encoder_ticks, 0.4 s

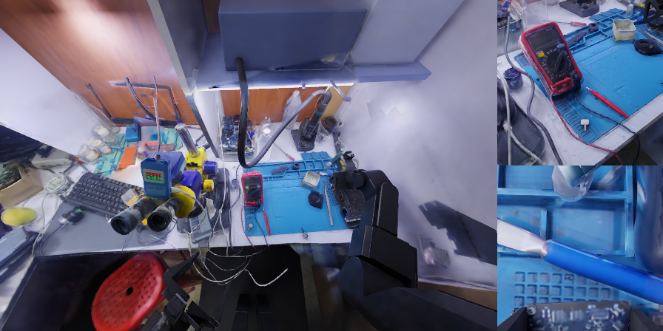R joints -9 6 -28 -75 2 37 60, 519 -346 42, 42 7 -91, 14 -99 -1, 55. L joints -28 -48 -77 123 5 51 11, 192 112 202, 80 -50 -32, -53 -85 0, 100. Torso joints 0. Base. Camera 219 22 654, 51 2 -86, 3 -100 0
1950,2119,1724,1197,2066,2468,2727,55,1733,1498,1170,3446,2107,2631,2171,100,0,0,0,2048

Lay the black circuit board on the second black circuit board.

1950,2119,1724,1210,2067,2467,2726,70,1733,1498,1170,3446,2107,2631,2171,99,0,0,0,2048
